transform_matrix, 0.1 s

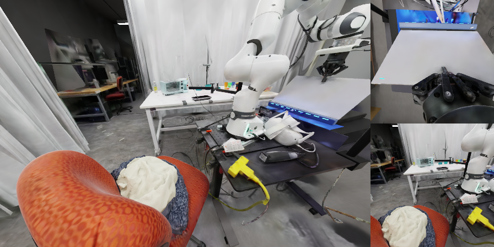R 630 79 258, -3 -2 -100, -10 99 -2, 0. Camera -407 -482 373, 14 87 -47, 98 -18 -5
matrix: -0.994 -0.105 -0.035 0.630 -0.104 0.994 -0.021 0.079 0.037 -0.017 -0.999 0.258; gripper: 0.000

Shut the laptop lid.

matrix: -0.994 -0.106 -0.005 0.672 -0.106 0.994 -0.001 0.087 0.005 -0.001 -1.000 0.224
